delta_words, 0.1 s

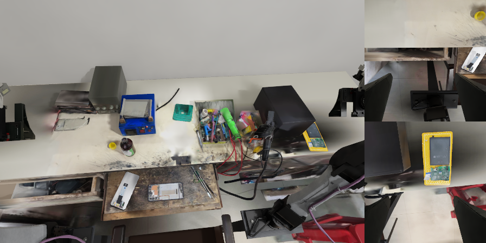R 647 569 405, 1 85 53, 100 -1 0, 87. L -485 510 255, -4 88 48, 100 0 9, 87. Camera 814, 3 85 53, 100 -3 0

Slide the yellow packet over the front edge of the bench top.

R right 19 down 18 away 21 tipaway 1 tipleft 1
